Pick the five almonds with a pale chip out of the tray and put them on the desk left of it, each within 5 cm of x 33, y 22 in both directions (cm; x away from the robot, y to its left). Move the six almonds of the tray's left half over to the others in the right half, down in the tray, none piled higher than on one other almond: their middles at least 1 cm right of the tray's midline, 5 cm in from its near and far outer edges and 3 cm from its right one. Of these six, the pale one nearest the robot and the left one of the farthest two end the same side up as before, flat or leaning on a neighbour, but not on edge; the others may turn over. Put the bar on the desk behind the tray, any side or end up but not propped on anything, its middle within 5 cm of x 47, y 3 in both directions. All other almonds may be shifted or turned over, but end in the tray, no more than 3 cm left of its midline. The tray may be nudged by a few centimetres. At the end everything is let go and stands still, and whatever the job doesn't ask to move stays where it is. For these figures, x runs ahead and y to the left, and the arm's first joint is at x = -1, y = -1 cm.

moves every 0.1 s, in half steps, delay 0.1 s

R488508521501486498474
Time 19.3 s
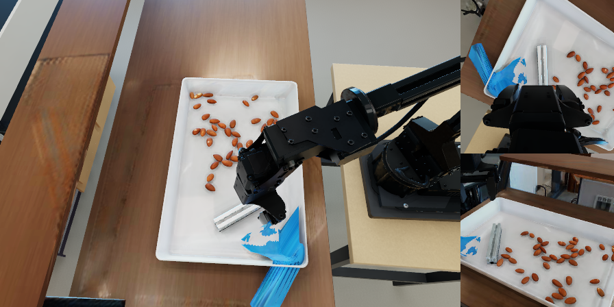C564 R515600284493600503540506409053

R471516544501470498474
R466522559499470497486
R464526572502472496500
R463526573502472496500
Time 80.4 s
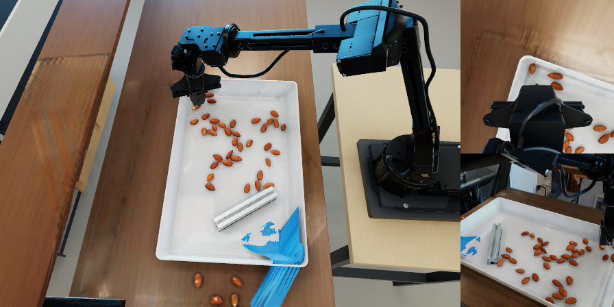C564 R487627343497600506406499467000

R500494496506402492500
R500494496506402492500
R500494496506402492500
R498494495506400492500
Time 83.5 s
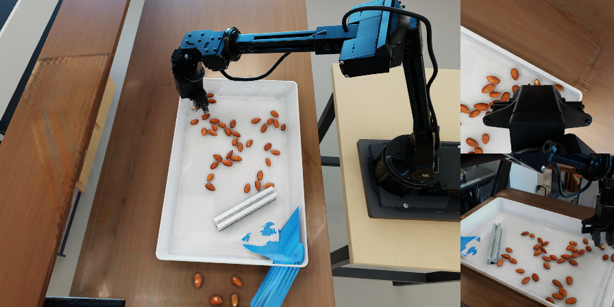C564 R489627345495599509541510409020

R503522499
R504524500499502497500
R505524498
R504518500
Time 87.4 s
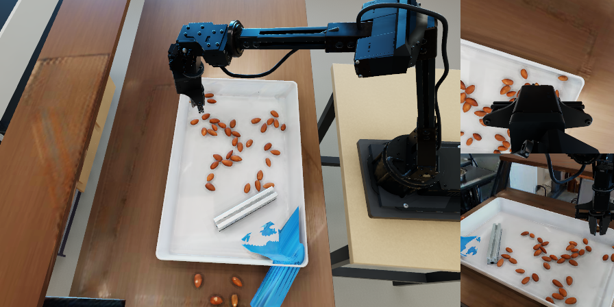C564 R490619339497600509519509402009

R510492422498530499490
R511496423498530499491
R512498421496530498504
R510500422497530501500
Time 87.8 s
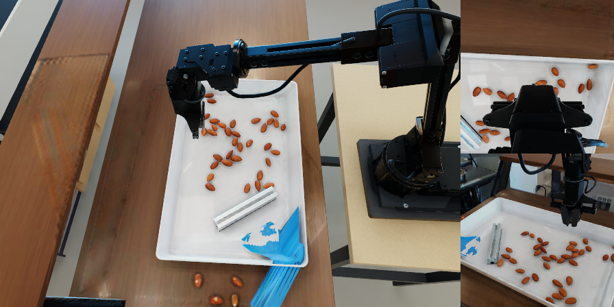C564 R491617324498600507493507401009

R509502424499530502490
R510502422497530501491
R511502420497530501504
R514502422498532499500
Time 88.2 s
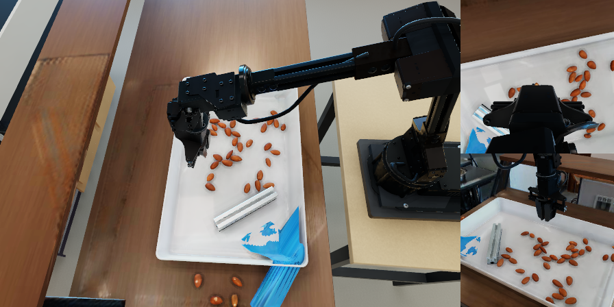C564 R493617309500600506467506406009

R517504421497530496490
R512508421497530496491
R511514420497530496504
R512512421497530496500
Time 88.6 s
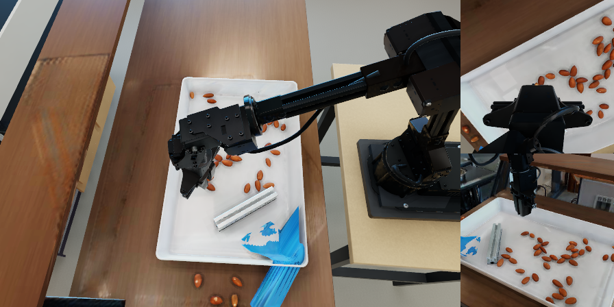C564 R495617294500600505444504417009

R513508424499532497490
R511506423498530499491
R511508420498530499504
R512508421499530497500
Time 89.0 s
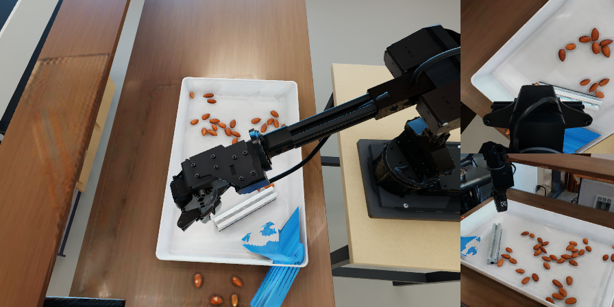C564 R496617279500600503424502435009

R513508419497530496490
R514510422496530498491
R514512422498530499504
R512530435499530497500
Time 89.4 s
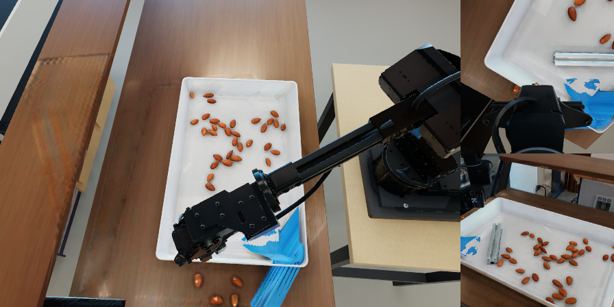C564 R497617264500600500410500456009

R512544450499526497490
R511542470502518496491
R505538485501510498504
R503538495500510500500
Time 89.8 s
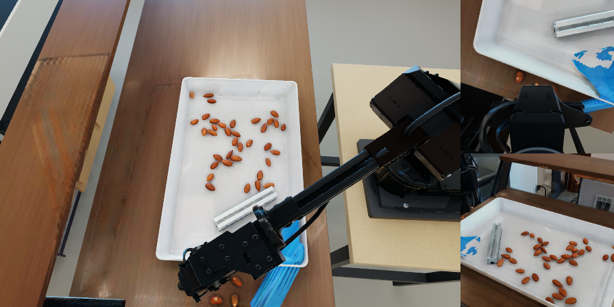C564 R499622256501600500404501472009

R504538497501508498490
R507532499502504496491
R506528501502502496504
R504524500
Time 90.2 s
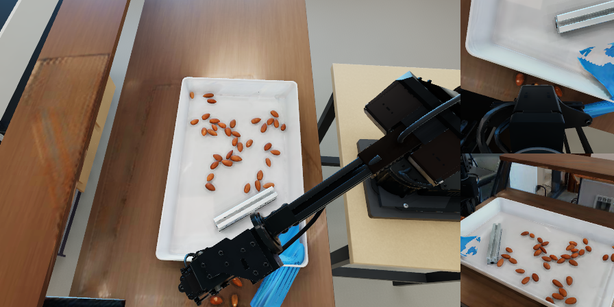C564 R498626255500600499403500477009

R504526500502502496490
R504528500
R504528500501500498504
R506524501
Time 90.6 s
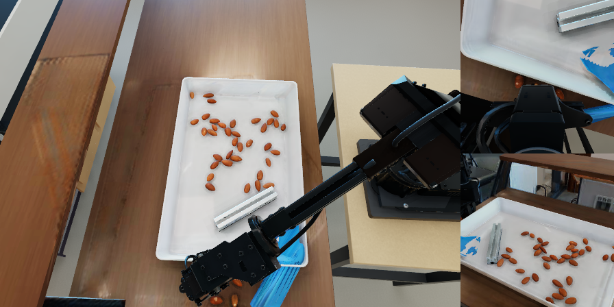C564 R498629255500600499403500477009

R506518501502500496490
R506512501
R504512500502500496504
R504510500
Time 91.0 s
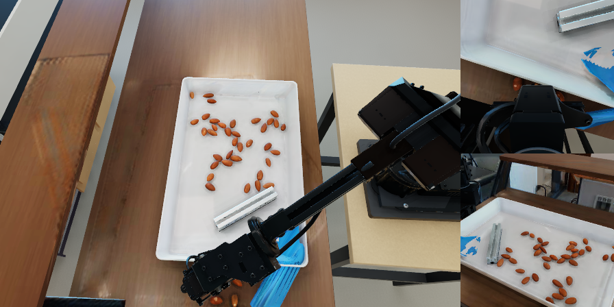C564 R498631255500600499403500477009

R504510502501502498490
R504508500
R504508500501500498504
R503504499
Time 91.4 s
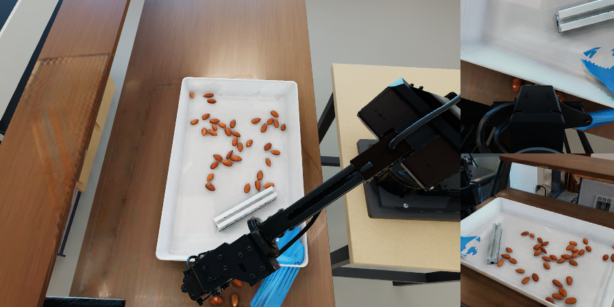C564 R499631255501600499403500477009

R500504500500500500490
hold
R500500500500500500504
hold
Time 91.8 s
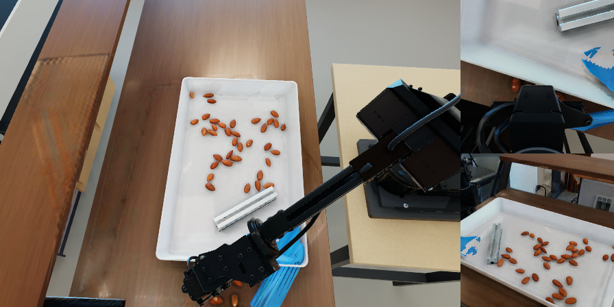C564 R499632255501600499403501477009

R500500500500500500490
hold
R500500500500500500514
R500500500500500500508
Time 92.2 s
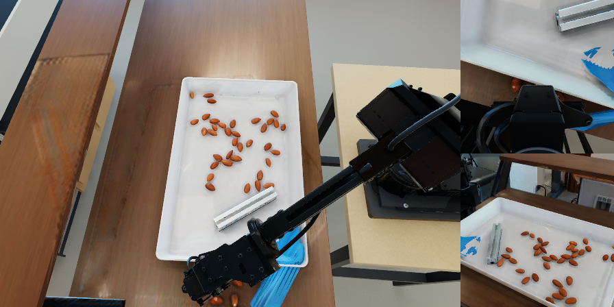C564 R499632255501600499403501477010

hold
hold
hold
hold
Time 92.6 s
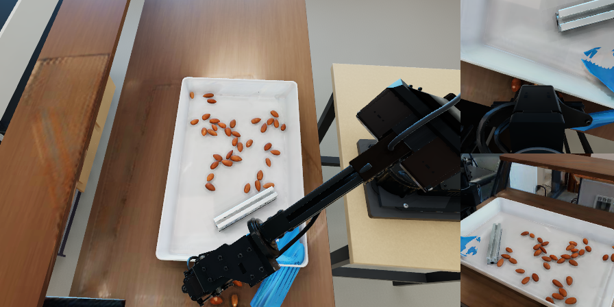C564 R499632255501600499403501477017

hold
R498466499
R496434498498500504500
R493434501496484504500
R491442504496470504500
R497456510498466504500
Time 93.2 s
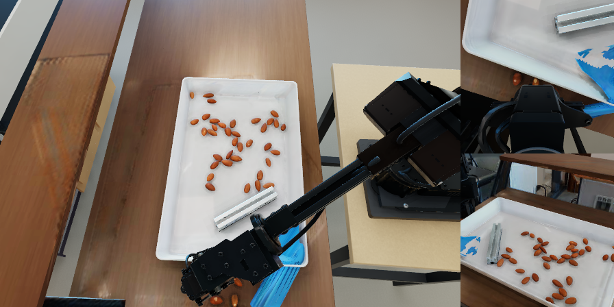C564 R499625255502600500405502470017

R503468517499464502500
R505472521499464502500
R505474525499466502500
R507482530499466502500
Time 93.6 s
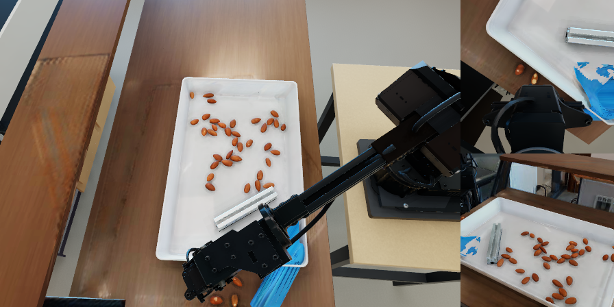C564 R501620257501600499418501443017

R505484534498466504500
R506488537499466502500
R507490535499466502500
R507492535498466504500
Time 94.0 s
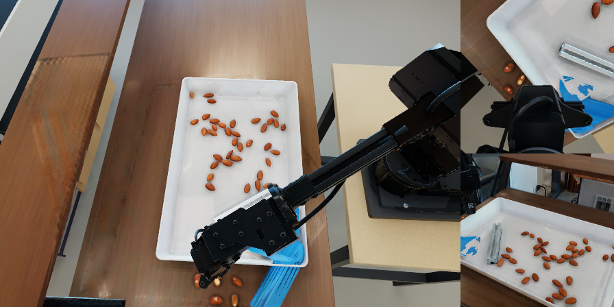C564 R504619263503600501437502423017

R507492535498466504500
R507490535498466504500
R507490535499466502500
R505490534498466504500
